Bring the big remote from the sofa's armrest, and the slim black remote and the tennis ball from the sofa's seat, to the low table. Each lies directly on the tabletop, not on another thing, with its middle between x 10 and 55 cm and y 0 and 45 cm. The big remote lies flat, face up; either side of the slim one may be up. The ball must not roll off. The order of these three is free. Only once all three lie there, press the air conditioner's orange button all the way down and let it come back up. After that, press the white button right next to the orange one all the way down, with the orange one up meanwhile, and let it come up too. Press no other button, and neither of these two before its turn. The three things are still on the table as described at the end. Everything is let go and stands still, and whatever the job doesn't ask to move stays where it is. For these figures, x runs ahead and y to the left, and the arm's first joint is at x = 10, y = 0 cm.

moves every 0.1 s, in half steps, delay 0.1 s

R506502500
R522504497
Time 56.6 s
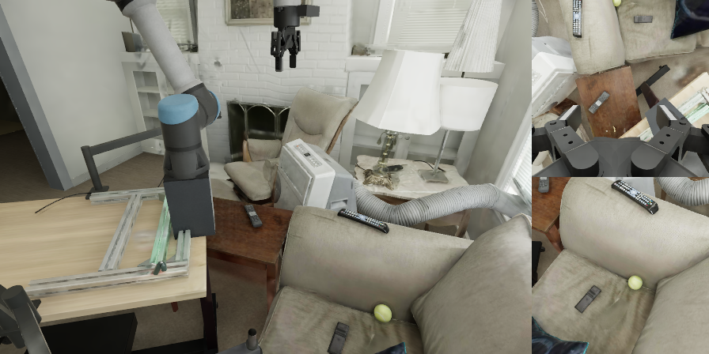C529 R516530469502600501449502414085

R547512495
R577520491
R611534490500502500500
R642550488
R671570489501504502500
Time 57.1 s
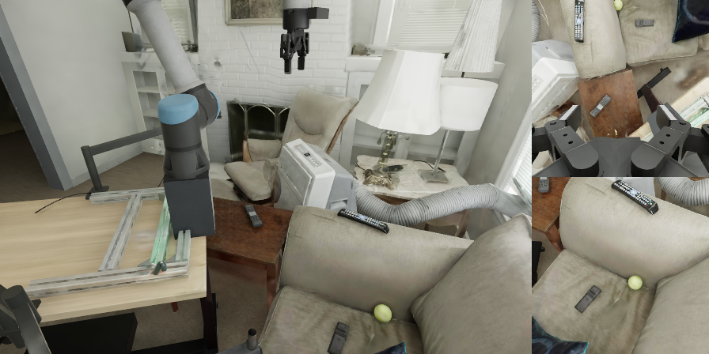C529 R525532468503600501449502414085

R697594490
R716622495501506502500
R728654501499506503500
R676628504
R680654509
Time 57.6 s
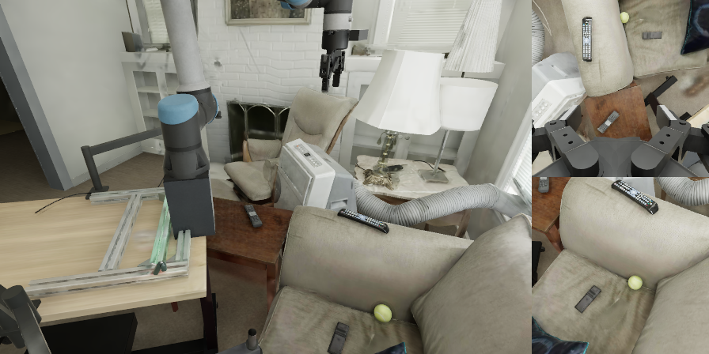C529 R554546467502600501447502415085

R680682515501504502500
R642652515
R649686522501504502500
R649718530
R616682526
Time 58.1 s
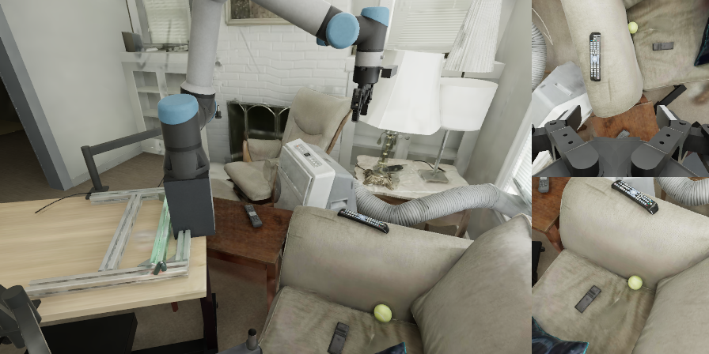C529 R579570468501600501445501416085

R618716532500504500500
R610746539499506503500
R583702533
R579730539
R565750543
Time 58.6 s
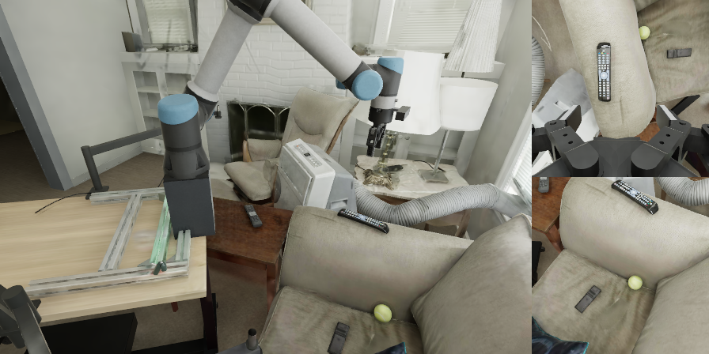C529 R598604473501600500443501418085

R546702537
R537722540500504500500
R525730542
R513742544
R502738544501504502500
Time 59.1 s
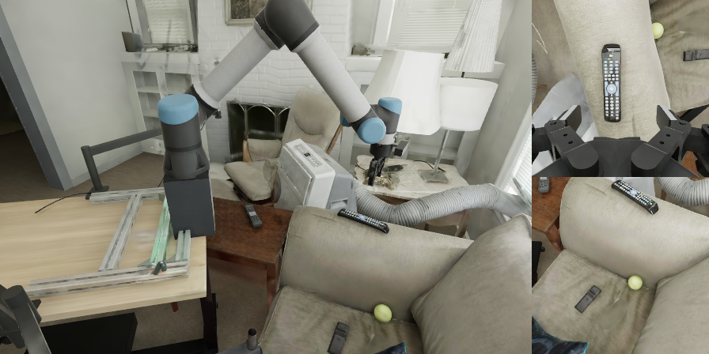C529 R605634479501600500442501419085

R493716541
R486680534
R486634526
R487588517
R491552511
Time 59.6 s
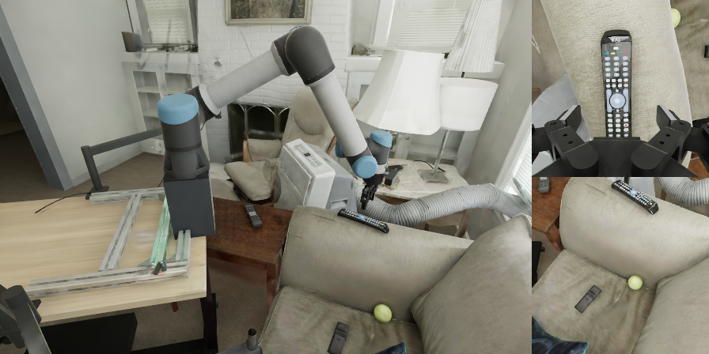C529 R605664484500600500440500420085

R494530506
R495516504
R495510504
R495508504
R495506504
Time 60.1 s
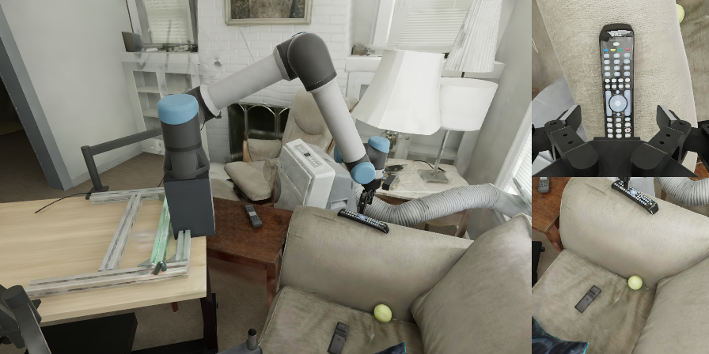C529 R605668485500600500440500420085

R496504501
hold
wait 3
R502512499
R504524499499498503500
R506534500
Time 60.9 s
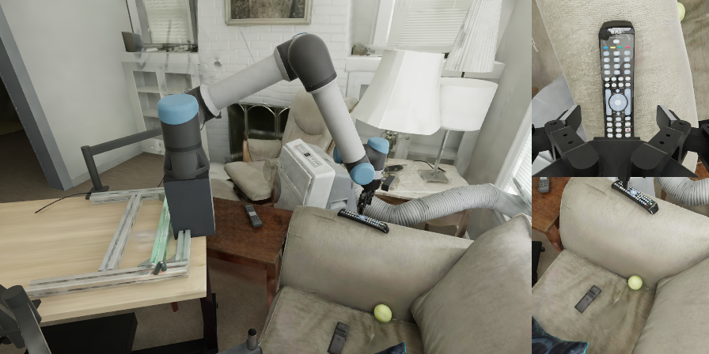C529 R604670485500600500440500420085

R506532500
R506534500
R504538499499496503500
R504542499
R504534499
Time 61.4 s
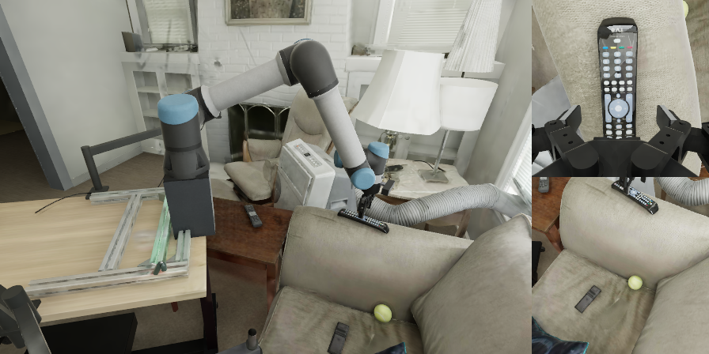C529 R605674485499600500441499419085

R504536499
R504534499
R504528499
R504524499
R502522499
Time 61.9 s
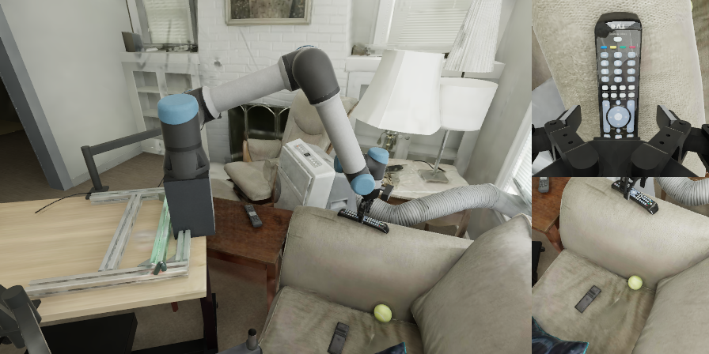C529 R605680485498600500442499418085

R502518499
R502514499
R504508499499500498460
R504504499499500498460
R504502499500500500460
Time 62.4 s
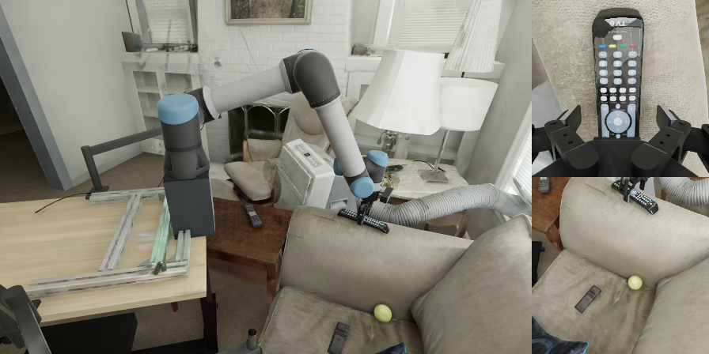C529 R605683485498600500442499418085

hold
R504500499500500500460
R502500499500500500460
R499500498500500500460
R499500498500500500460
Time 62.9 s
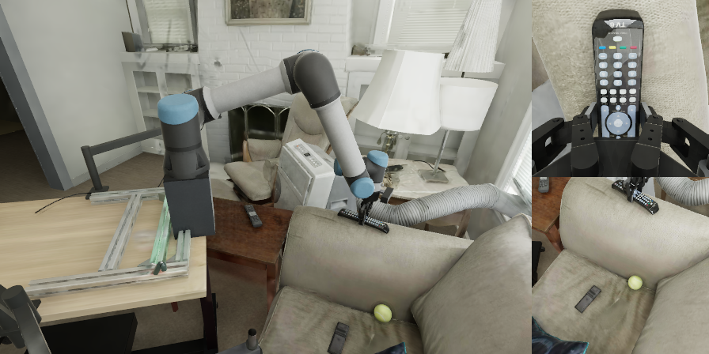C529 R605683485498600500442499418046

R499500498500500500460
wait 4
R500488500
R498476501
R498464501
R500454500
R503446501
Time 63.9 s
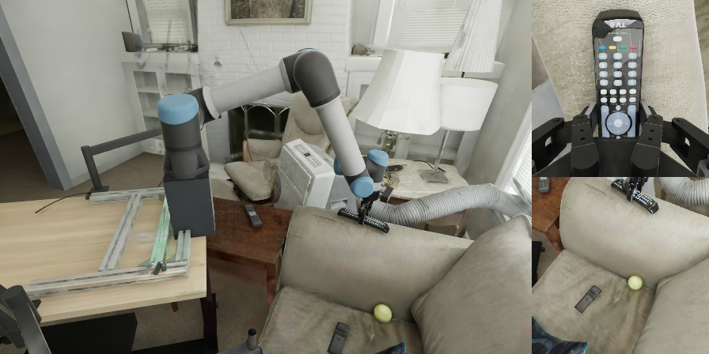C529 R605681485498600500442499418046

R503446501
R504456501
R504468501
R504478501
R504484501
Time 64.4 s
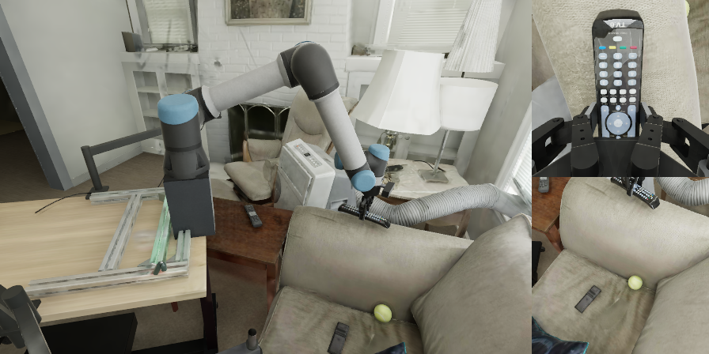C529 R605676485498600500442499418046

R504488501
R503490501
R503494501
R501496502
hold
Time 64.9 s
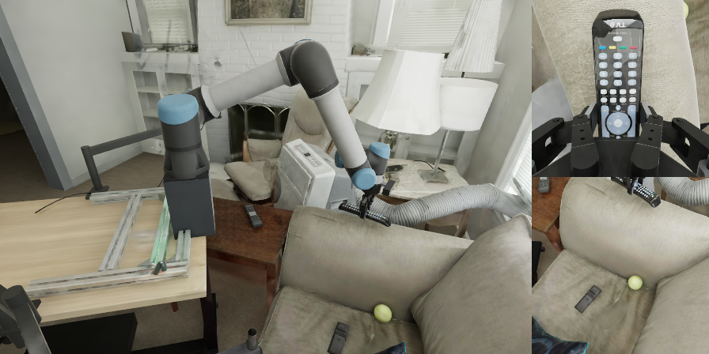C529 R605674485498600500442499418046

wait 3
R494502506
R478500522500506500490
R453498548500512500490
R422494575500520500490
R387488604499528498490
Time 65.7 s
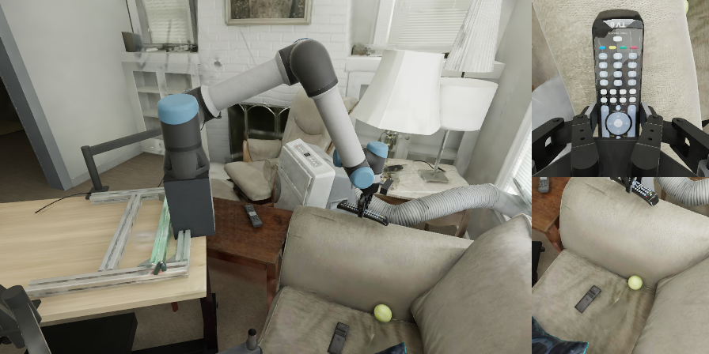C529 R602674488498600500440499420046

R352482624499534498490
R316476638499540498490
R285470644499546498490
R326474611499538498490
R308468607499540498490
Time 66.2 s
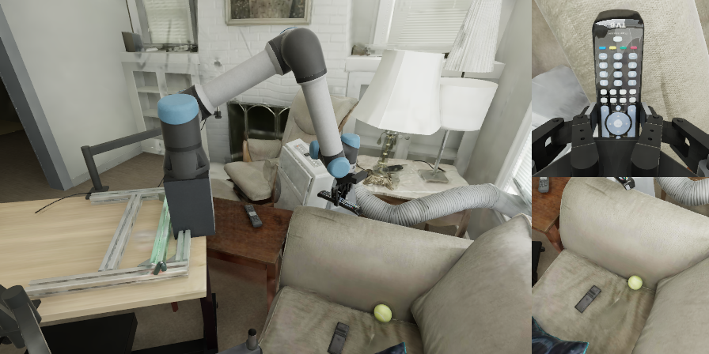C529 R580671506498600500427499432046

R287462599499542498490
R256452597500548500490
R303460573500538500490
R289454563500540500490
R281450551500542500490
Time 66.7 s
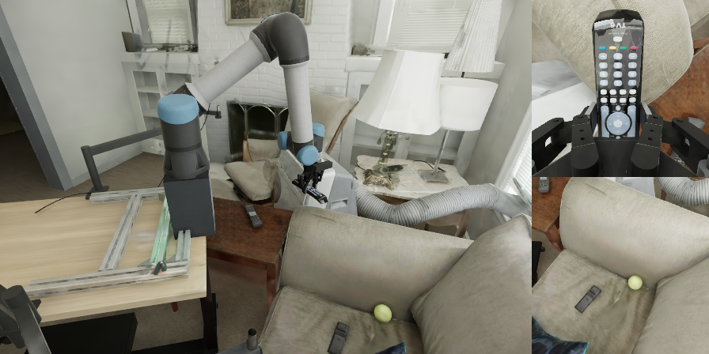C529 R545665521499600500413499451046

R266444543499544498490
R262440532499546498490
R272440520499542498490
R300444506499538498490
R335452499500532500490
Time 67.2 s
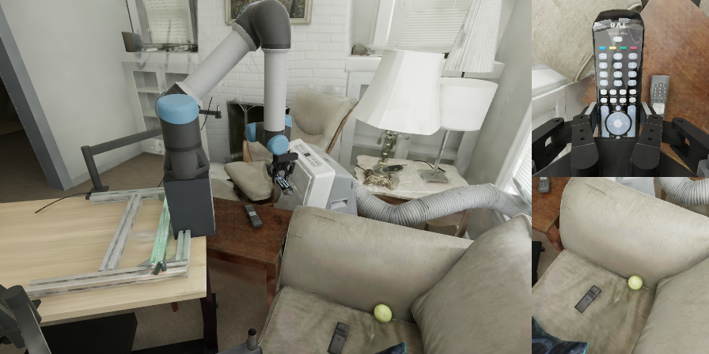C529 R514658527499600499405499470046

R380464496502524499490
R425476496502514499490
R457486498502508499490
R478492499
R490496501
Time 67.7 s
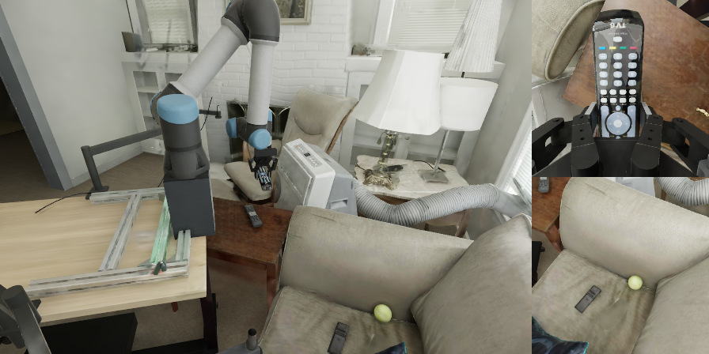C529 R496652526499600500402499481046

R496498501
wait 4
R507512502500502500490
R525542506500510500490
R549588513498520501490
R572642518498532501490
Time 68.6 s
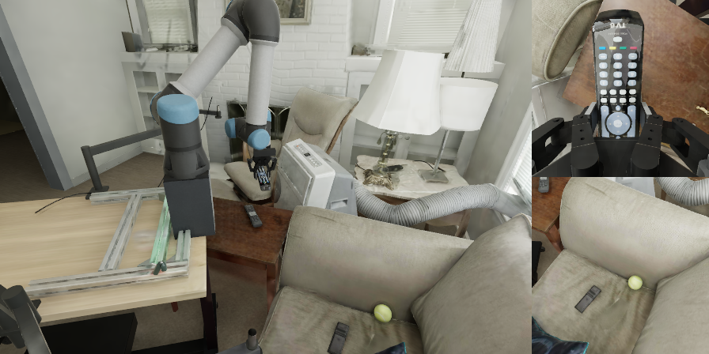C529 R497653527500600500402500483046

R584694516498544501490
R585736509500550500490
R564696502499542498490
R551708493499542498490
R533708485499540498490
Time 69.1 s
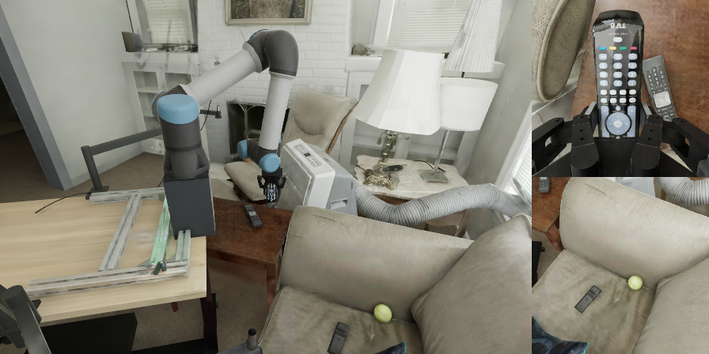C529 R508680529500600500400500503046

R521700480500538500490
R510668480498532501490
R502618482498522501490
R500574487498514501490
R499542492500508500490
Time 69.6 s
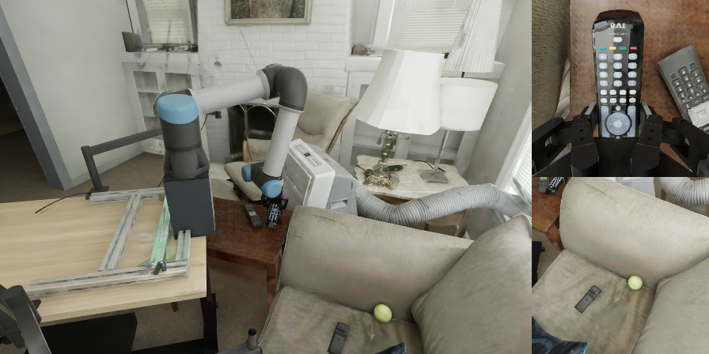C529 R512705528500600500402500520046

R500522494
R498512494
R499508496
R499506496
R499504498
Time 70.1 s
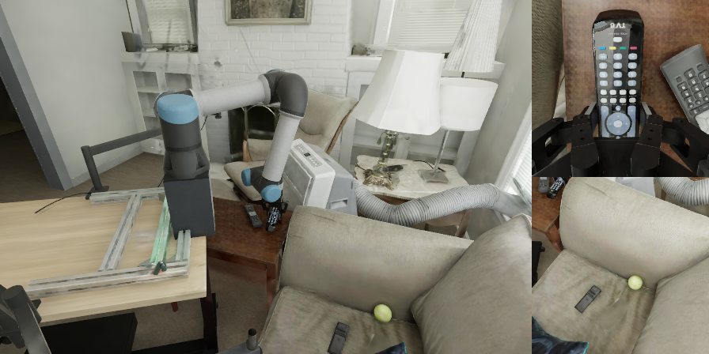C529 R511709527500600500403500523046

hold
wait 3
R500510500
R500522500
R500530500
R500528500
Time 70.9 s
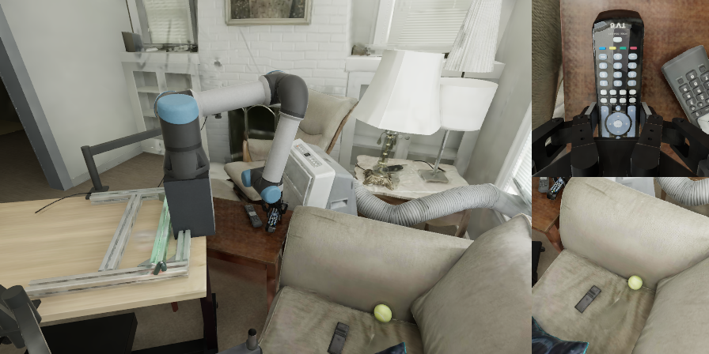C529 R511711527500600500403500523046

R500524500
R500518500
R500516500
R500510500500500500522
R500508500500500500522
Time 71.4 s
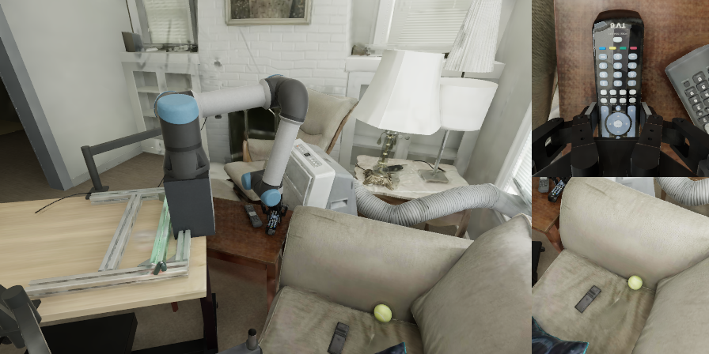C529 R511714527500600500403500523046

R500504500500500500522
R500502500500500500522
R500502500500500500522
R500500500500500500507
hold
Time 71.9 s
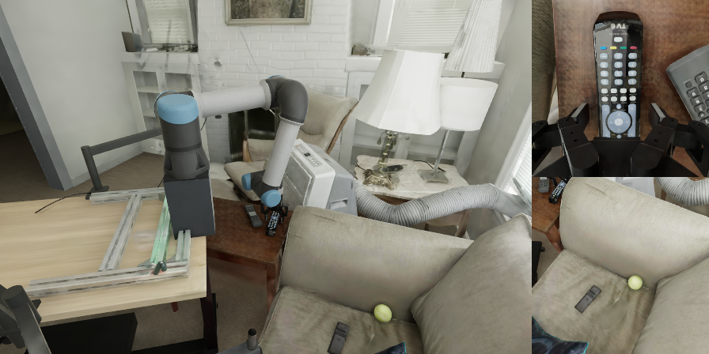C529 R511715527500600500403500523068

hold
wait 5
R500488500500500500517
R500476500500500500517
R500464500500500500517
R501456502500500500517
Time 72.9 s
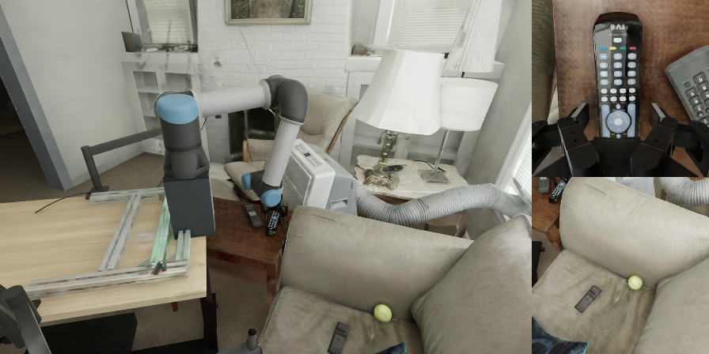C529 R511714527500600500403500523073

R501450502500500500507
R493452498
R485456492
R477458489
R475460487
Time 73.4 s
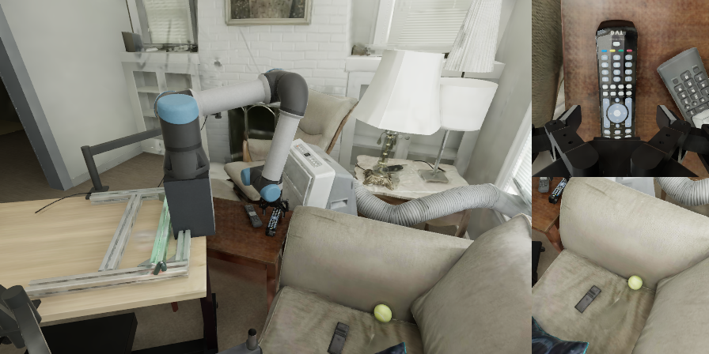C529 R510707526500600500403500523085

R480468490
R480468490
R477468489
R475466487
R472464486
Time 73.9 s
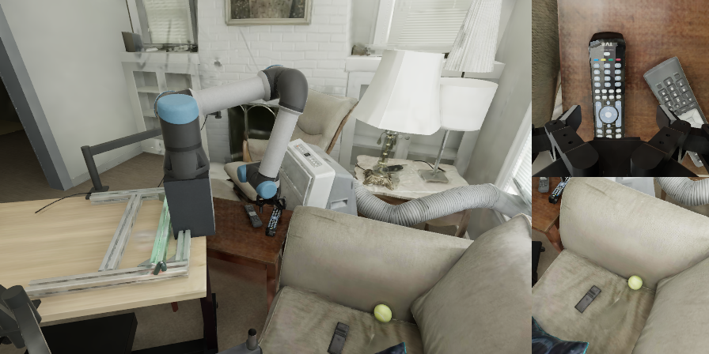C529 R506703524500600500403500523085

R479472488
R487478492
R492486496
R497490499
R500494500
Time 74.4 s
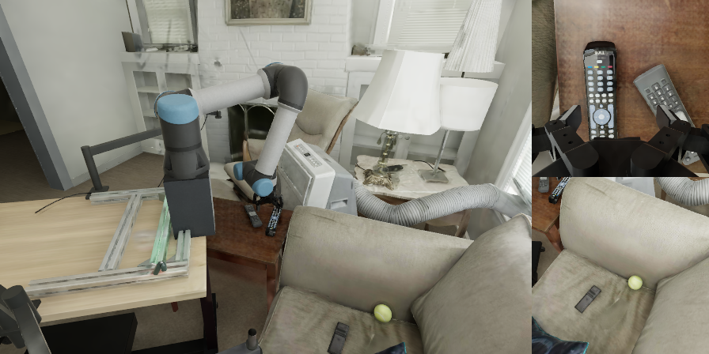C529 R503700523500600500403500523085

R503494501
R503496501
R503496501
hold
hold
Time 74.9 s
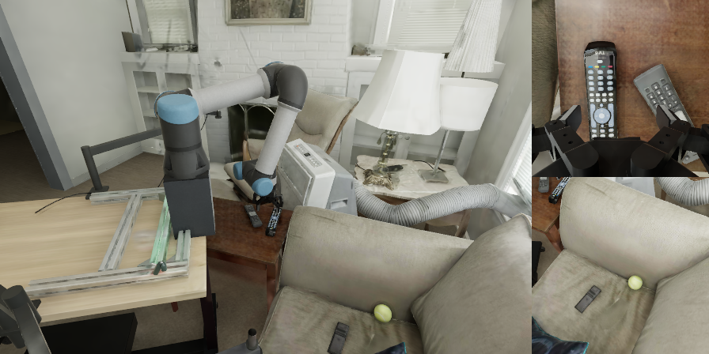C529 R503699523500600500403500523085

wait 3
R504484482500502500500
R515440438500508500500
R520378379500518500500
R515320326500526500500
R510344349500522500500
R491322334500526500500
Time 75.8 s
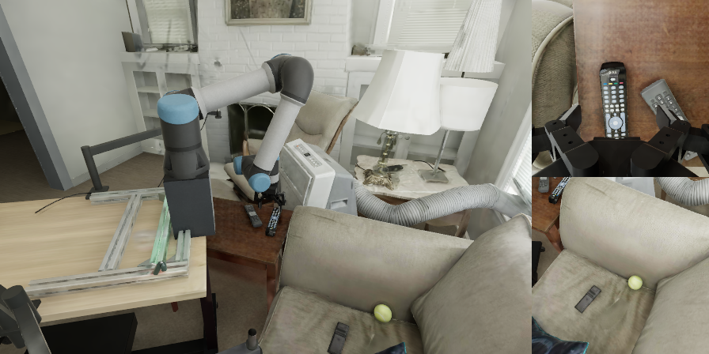C529 R506687511500600500404500529085

R473328345500524500500
R466350368500522500500
R470390405500516500500
R478432442500510500500
R488464470
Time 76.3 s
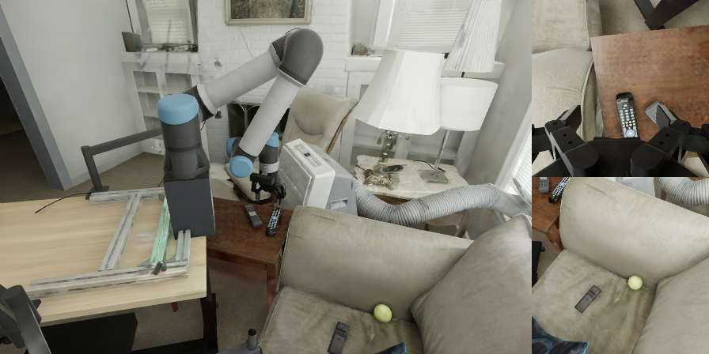C529 R503662488500600500408500540085

R493482485
R498492494
R499496498
hold
hold
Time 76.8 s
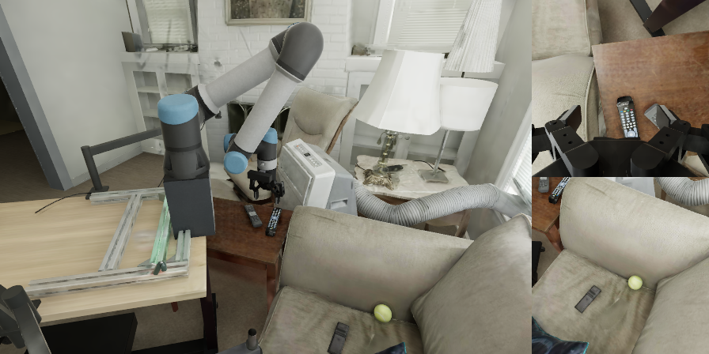C529 R502660486500600500409500541085

hold
R501504502
R501504502
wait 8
R507504496
R526520489
R555546475500502500500
R591576457
R628606434500506500500
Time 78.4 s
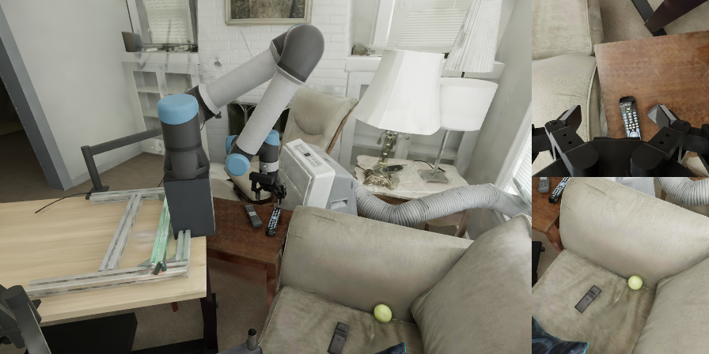C529 R505662486500600500409500541085

R658634406500506500500
R682658377500508500500
R645626398
R654638374500506500500
R658648350500506500500
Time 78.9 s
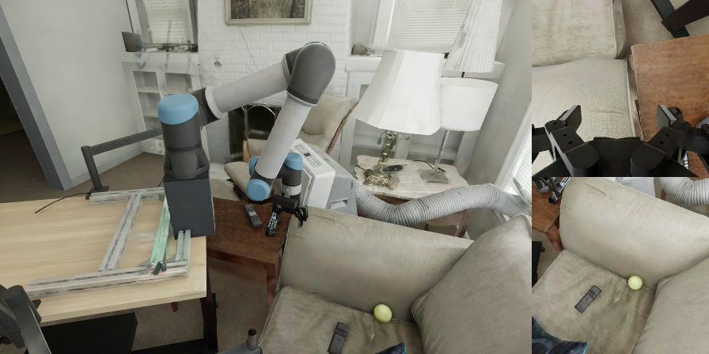C529 R529683471500600500410500545085

R625620376
R634634345500506500500
R633644320500508500500
R606614350500506500500
R607624324500506500500
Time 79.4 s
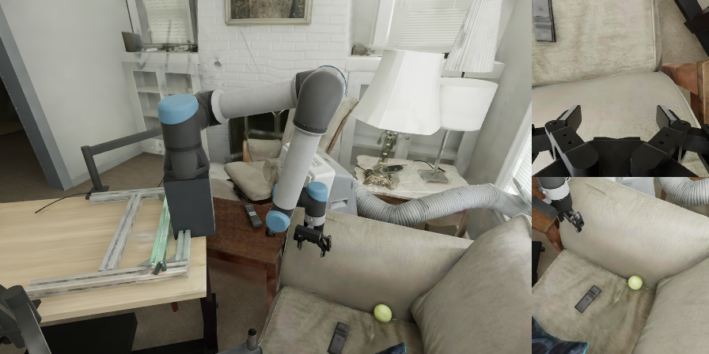C529 R548702451500600500412500547085

R600628308500506500500
R576602343
R570606326500506500500
R562604321500506500500
R553602313500506500500
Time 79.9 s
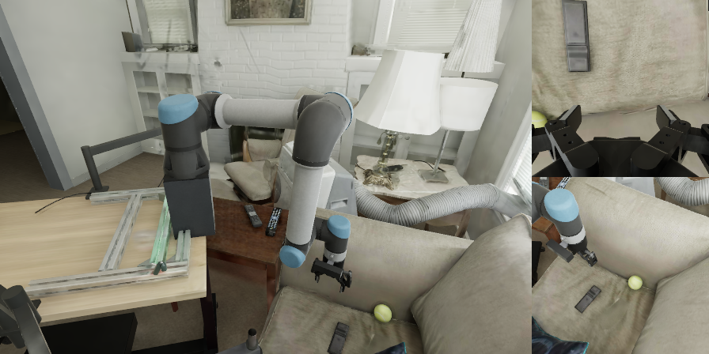C529 R562719426500600500413500550085

R542596319
R531580342500504500500
R519560380
R511538420
R506522454
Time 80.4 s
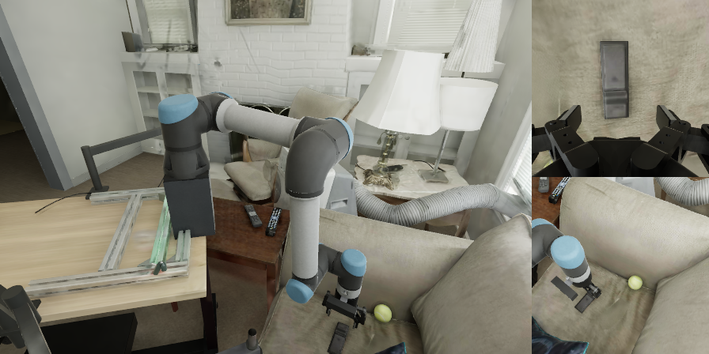C529 R568733400500600500414500552085

R502510476
R501506489
R500502494
hold
hold
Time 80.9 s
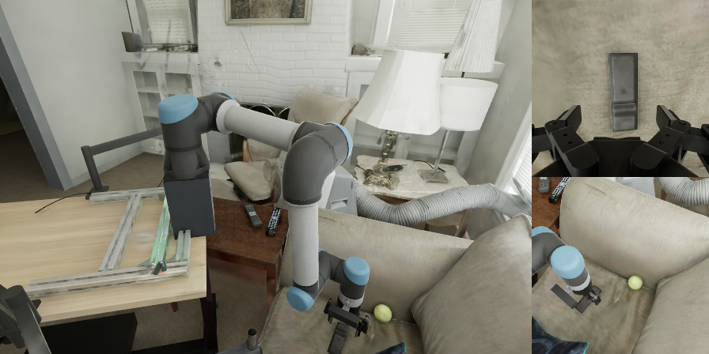C529 R569734397500600500415500552085

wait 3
R497512503
R493522504500498500500
R491534503
R492532503500496500500
R492536501
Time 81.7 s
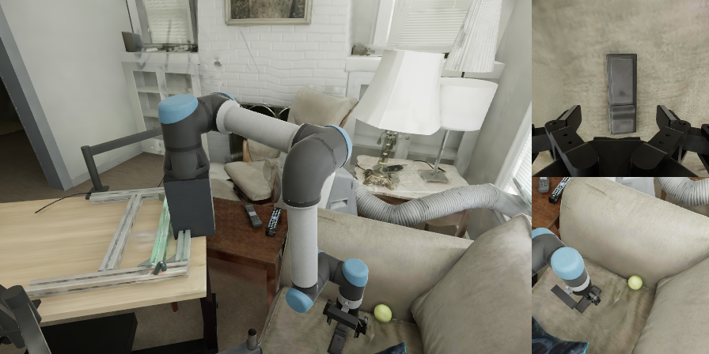C529 R568737397500600500414499551085

R494540500
R494544500499496498500
R496536499
R498536501
R500536500
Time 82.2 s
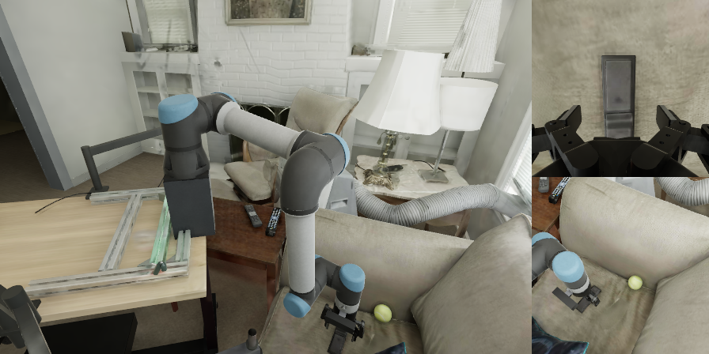C529 R567743397500600500413500550085

R500530500
R502526499
R502522499
R502518499
R502514499
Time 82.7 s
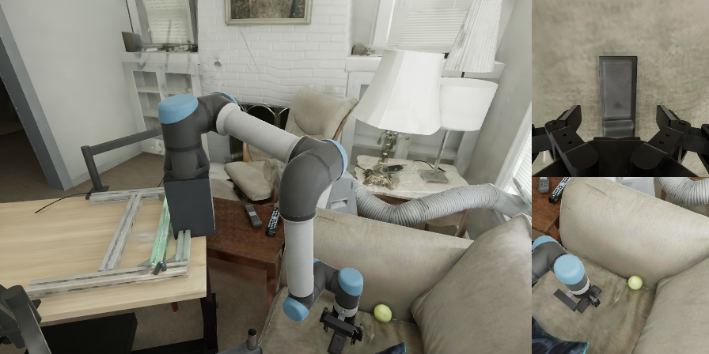C529 R567747397500600500413500550085

R500510500500500500460
R500506500500500500460
R501504502500500500460
hold
R501502502500500500460
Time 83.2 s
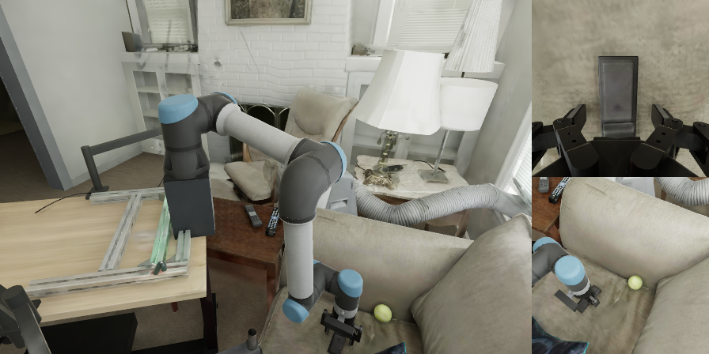C529 R567748397500600500413500550067

R500502500500500500460
R500500500500500500460
R500500500500500500460
R499494503500500500460
R501494502500500500460
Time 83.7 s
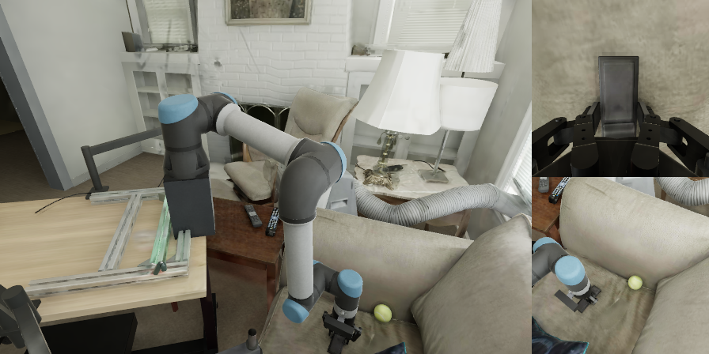C529 R567748397500600500413500550042

R501494502500500500460
R500494500
R502494499
R502494499
R502494499
R504484499
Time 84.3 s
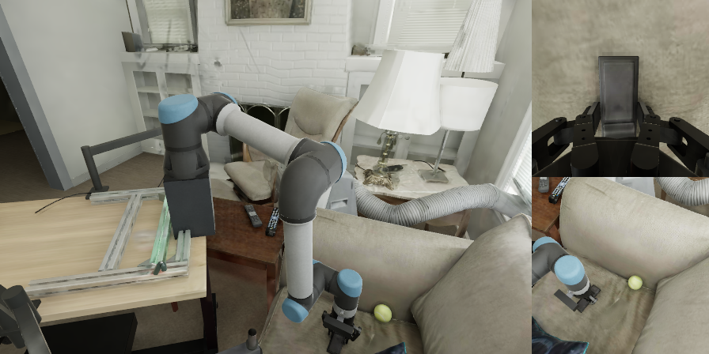C529 R566748398500600500413500550042

R504472499
R504462499
R503456497
R501452497
R501452497
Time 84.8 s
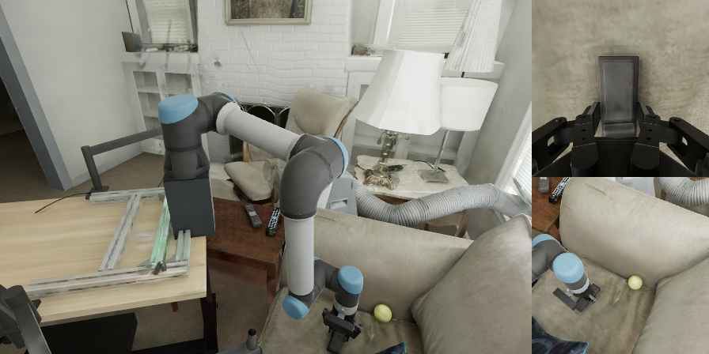C529 R566744398500600500413500550042

R501464497
R501476497
R503486497
R503494497
R503496497
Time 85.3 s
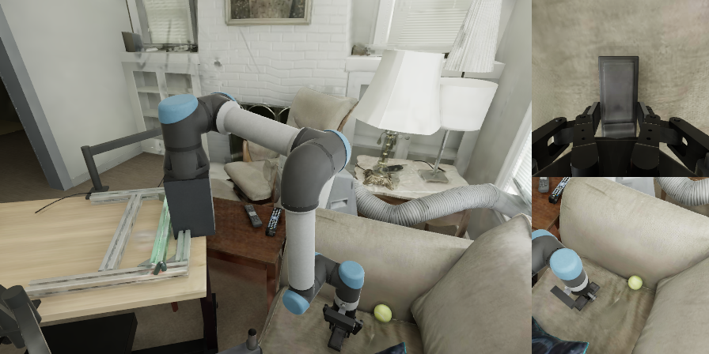C529 R566739398500600500413500550042

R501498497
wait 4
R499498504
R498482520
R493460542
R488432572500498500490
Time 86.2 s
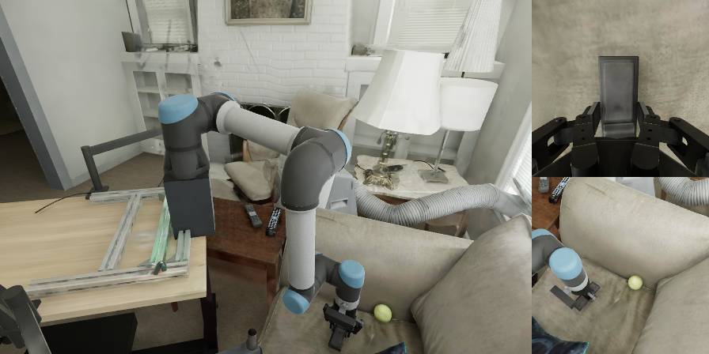C529 R566738398500600500413500550042

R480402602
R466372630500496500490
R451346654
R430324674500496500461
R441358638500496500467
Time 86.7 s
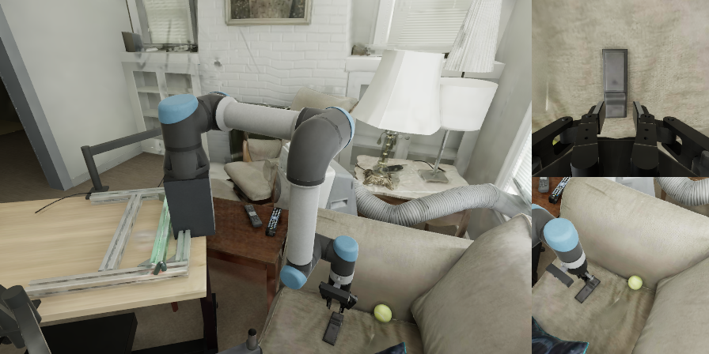C529 R563723413500600500413500549028

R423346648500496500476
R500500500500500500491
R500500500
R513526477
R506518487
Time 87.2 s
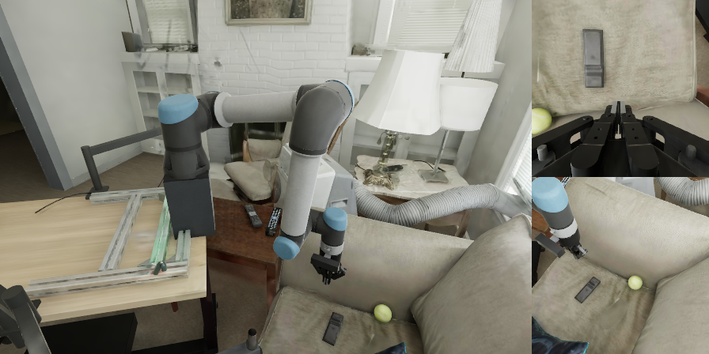C529 R558709426501600500412501548001

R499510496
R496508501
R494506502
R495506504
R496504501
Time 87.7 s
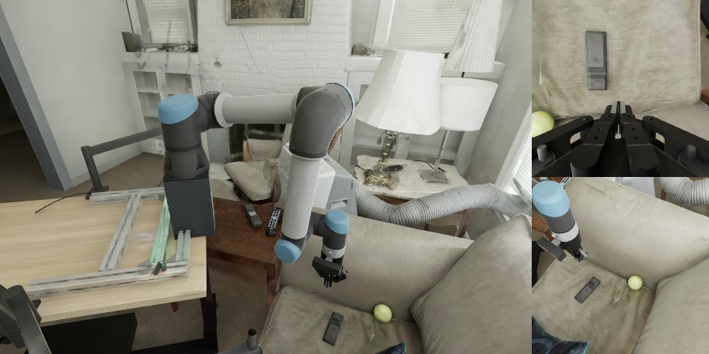C529 R558710425501600500412501548001

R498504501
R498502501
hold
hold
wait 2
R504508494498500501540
